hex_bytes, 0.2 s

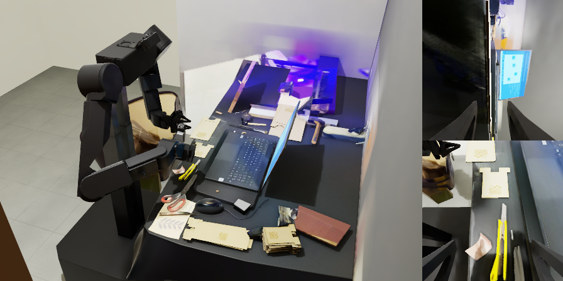R -115 954 1302, 25 67 70, 94 0 -34, 85. L -114 1059 1693, 95 0 -31, 0 -100 0, 34. Camera 1063, 0 56 83, 100 0 0

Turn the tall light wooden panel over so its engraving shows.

done
